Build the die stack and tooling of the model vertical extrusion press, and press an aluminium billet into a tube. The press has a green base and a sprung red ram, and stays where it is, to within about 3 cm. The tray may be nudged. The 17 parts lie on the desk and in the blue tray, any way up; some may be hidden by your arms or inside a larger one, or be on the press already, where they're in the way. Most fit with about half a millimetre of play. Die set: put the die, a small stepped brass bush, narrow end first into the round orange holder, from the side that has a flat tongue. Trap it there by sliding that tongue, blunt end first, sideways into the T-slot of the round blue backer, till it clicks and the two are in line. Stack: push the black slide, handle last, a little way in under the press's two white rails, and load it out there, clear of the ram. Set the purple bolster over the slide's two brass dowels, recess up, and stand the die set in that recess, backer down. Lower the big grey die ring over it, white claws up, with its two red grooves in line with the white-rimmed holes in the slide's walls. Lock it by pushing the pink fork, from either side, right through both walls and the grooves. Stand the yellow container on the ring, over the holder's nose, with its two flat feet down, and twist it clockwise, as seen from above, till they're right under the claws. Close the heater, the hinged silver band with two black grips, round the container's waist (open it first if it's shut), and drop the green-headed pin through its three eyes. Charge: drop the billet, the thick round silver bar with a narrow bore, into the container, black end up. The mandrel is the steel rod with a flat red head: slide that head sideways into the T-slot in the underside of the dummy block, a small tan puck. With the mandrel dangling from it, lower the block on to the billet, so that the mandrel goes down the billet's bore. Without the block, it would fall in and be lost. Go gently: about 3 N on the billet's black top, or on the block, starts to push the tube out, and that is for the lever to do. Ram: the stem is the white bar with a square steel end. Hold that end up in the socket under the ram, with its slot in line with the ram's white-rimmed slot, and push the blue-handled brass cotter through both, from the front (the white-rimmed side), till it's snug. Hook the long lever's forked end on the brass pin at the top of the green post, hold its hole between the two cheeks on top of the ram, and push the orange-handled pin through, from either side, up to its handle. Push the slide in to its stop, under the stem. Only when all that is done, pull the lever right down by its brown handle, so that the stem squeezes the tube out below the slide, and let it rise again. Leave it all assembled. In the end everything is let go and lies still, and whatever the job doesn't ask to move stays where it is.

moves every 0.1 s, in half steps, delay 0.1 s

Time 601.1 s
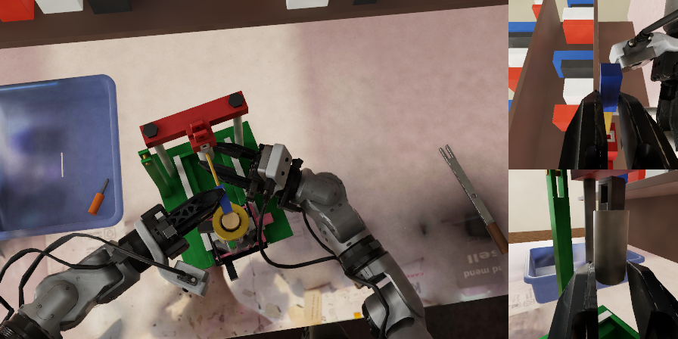C574 R489694312406480526527499596022e554699259 L499673294583504555496600499012e433657231

R500494500
R500494500
R500494500
R500494500
R500494500
R500494500
R500494500
R500494500
R500494500
R500496500
R500498500
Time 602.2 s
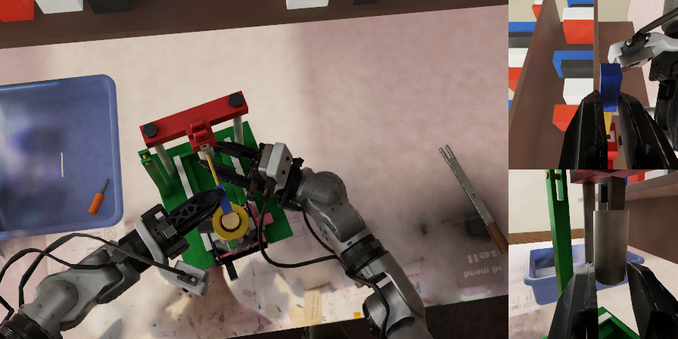C574 R489693312406479526527500596022e554699259 L499673294583504555496600499012e433657231

R500500498
R498498498
R498496498
R500496498
hold
R500496500
